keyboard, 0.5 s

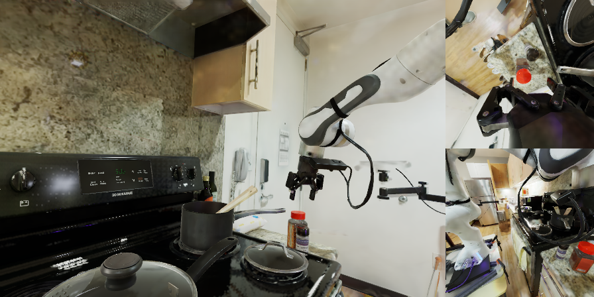R 307 161 860, -9 98 17, -94 -3 -33, 86. Camera 295, 0 -2 100, 100 -5 0

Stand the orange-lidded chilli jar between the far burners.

> x1
